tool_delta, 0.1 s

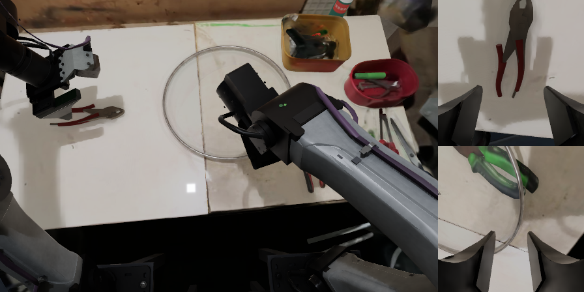R 91 508 182, 24 92 32, 34 23 -91, 40. L -336 523 292, 30 95 8, 27 0 -96, 78. Camera 611, 2 94 33, 100 -2 0

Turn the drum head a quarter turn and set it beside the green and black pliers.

R500500500500500500501 L498499503500500500501
